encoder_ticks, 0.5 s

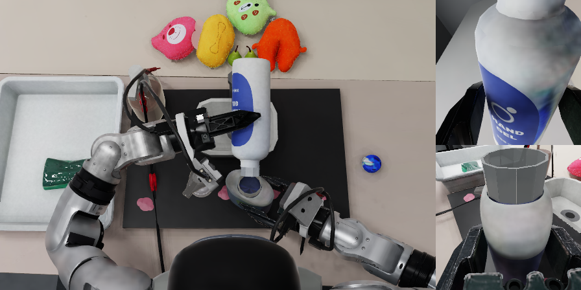R joints 1 -73 43 -43 39 -3 2, 188 -19 84, 44 86 -25, 89 -46 -1, 45. L joints -37 40 -23 -7 50 -46 -2, 274 -17 200, 23 -97 6, 35 2 -94, 54. Camera 3 3 849, 33 4 -94, 2 -100 -4
2063,1223,2535,1555,2497,2009,2067,45,1622,2507,1791,1968,2613,1520,2020,54

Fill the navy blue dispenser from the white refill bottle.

2065,1227,2532,1556,2492,1996,2068,28,1617,2506,1804,1959,2636,1518,2037,38
